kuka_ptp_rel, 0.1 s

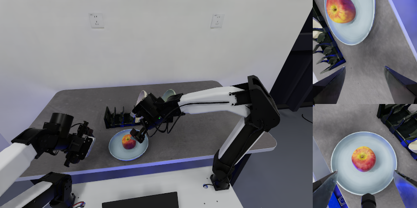R joints 59 80 54 -23 1 0, 207 18 139, 35 54 -76, 84 -54 0, 87. L joints -17 29 29 -50 6 102, 173 224 121, 54 -29 -79, -66 43 -61, 60. Camera -283 5 627, 81 -11 -58, -14 -99 0

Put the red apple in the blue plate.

R: PTP_REL {A1 0.05, A2 0.10, A3 0.05, A4 0.09, A5 0.04, A6 0.05}
R: GRIP(87.6)
L: GRIP(61.5)
